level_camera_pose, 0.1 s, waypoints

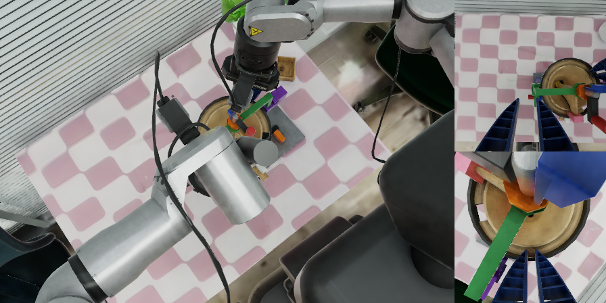R 41 937 369, -10 97 -24, -95 -2 32, 10. L -71 811 208, -25 90 35, 78 -2 62, 24. Camera 1120, 0 97 25, 100 0 0
R510734342490597476405498532010 L482703302475590535578498562024

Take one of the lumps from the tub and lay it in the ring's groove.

R510735342490597477405498532000
